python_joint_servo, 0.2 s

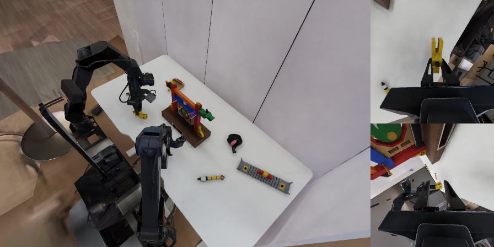R joints 46 129 -26 -78 10 109, 291 10 89, 50 76 -43, -54 -12 -83, 35. L joints -17 122 -69 44 -25 43, 259 181 71, -26 -34 -90, -80 -44 40, 21. Camera 30 -471 900, 37 43 -82, 76 -65 0
right.servo_j([0.797, 2.253, -0.457, -1.363, 0.183, 1.895])
right.gripper.move(0.035)
left.servo_j([-0.300, 2.138, -1.204, 0.774, -0.430, 0.751])
left.gripper.move(0.021)

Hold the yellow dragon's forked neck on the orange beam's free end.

right.servo_j([0.867, 2.281, -0.511, -1.336, 0.139, 1.832])
right.gripper.move(0.036)
left.gripper.move(0.000)
